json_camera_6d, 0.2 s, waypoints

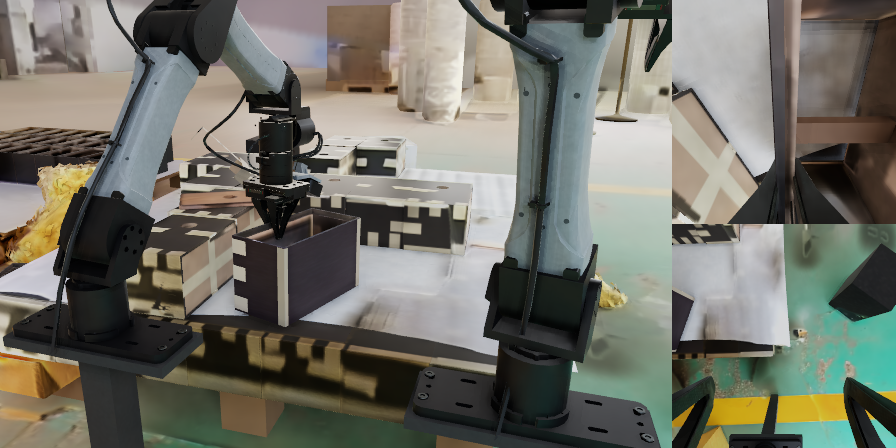R 303 -191 658, 14 71 69, 95 11 -30, 98. L -105 12 1011, -2 96 27, 82 17 -54, 9. Camera 430, 0 -95 -30
{"right": {"position": [0.303, -0.191, 0.658], "rotation": [0.286, -0.694, 0.661, 0.948, 0.105, -0.300], "gripper": 0.098}, "left": {"position": [-0.105, 0.012, 1.011], "rotation": [0.570, -0.214, 0.794, 0.821, 0.174, -0.543], "gripper": 0.009}}

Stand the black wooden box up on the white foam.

{"right": {"position": [0.303, -0.192, 0.658], "rotation": [0.286, -0.694, 0.661, 0.948, 0.105, -0.300], "gripper": 0.098}, "left": {"position": [-0.101, 0.016, 1.018], "rotation": [0.583, -0.236, 0.778, 0.812, 0.183, -0.553], "gripper": 0.000}}
